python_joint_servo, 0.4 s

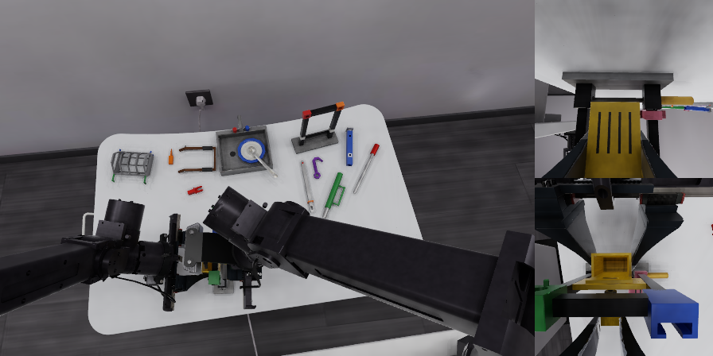R joints 52 110 71 -31 -8 -32, 236 38 108, 4 35 -94, 99 -10 0, 17. L joints -16 108 40 -7 48 -106, 242 93 66, -9 -76 -64, 99 -11 -1, 40. Camera 135 -7 743, 37 -5 -93, -13 -99 0
right.servo_j([0.914, 1.916, 1.232, -0.542, -0.141, -0.550])
right.gripper.move(0.017)
left.servo_j([-0.287, 1.881, 0.699, -0.120, 0.846, -1.858])
left.gripper.move(0.040)

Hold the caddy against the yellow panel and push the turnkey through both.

right.servo_j([0.916, 1.923, 1.239, -0.545, -0.136, -0.542])
right.gripper.move(0.000)
left.gripper.move(0.000)
